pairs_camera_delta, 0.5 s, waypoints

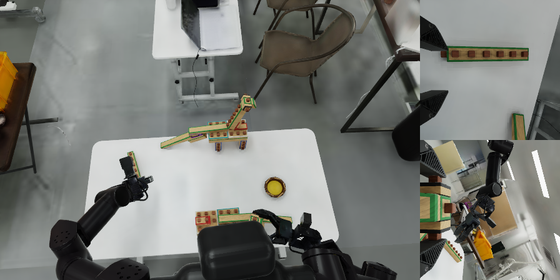R 159 320 1197, -96 -29 3, 21 -62 75, 85. L -317 194 1435, -5 2 100, 94 -33 6, 58. Camera 1464, -1 -45 -89

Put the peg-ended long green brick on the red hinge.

R: position x=+0 y=+0 z=+0 grip=-41 | L: position x=-35 y=-5 z=+24 rotation rx=+2.6 ry=-6.9 rz=+1.0 grip=+1
